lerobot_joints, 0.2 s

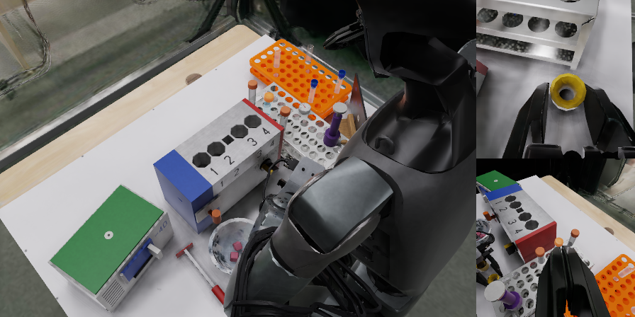R joints 1 -61 -21 -23 48 26 55, 252 -169 259, 50 76 -41, 83 -56 -2, 0. L joints -18 37 -60 -9 -10 20 -16, 135 -32 23, 15 -74 -65, -98 -20 0, 30. Camera -75 345 773, 41 -36 -84, -66 -75 0
{"right_j1.pos": 0.7, "right_j2.pos": -61.2, "right_j3.pos": -21.5, "right_j4.pos": -23.1, "right_j5.pos": 47.7, "right_j6.pos": 26.0, "right_j7.pos": 55.3, "right_grip.pos": 0, "left_j1.pos": -18.3, "left_j2.pos": 37.3, "left_j3.pos": -59.7, "left_j4.pos": -9.2, "left_j5.pos": -9.8, "left_j6.pos": 20.1, "left_j7.pos": -16.3, "left_grip.pos": 37}

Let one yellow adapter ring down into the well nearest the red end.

{"right_j1.pos": 0.7, "right_j2.pos": -61.2, "right_j3.pos": -21.5, "right_j4.pos": -23.1, "right_j5.pos": 47.7, "right_j6.pos": 26.0, "right_j7.pos": 55.3, "right_grip.pos": 0, "left_j1.pos": -18.6, "left_j2.pos": 42.1, "left_j3.pos": -55.8, "left_j4.pos": -26.5, "left_j5.pos": -14.5, "left_j6.pos": 33.6, "left_j7.pos": -16.1, "left_grip.pos": 28}
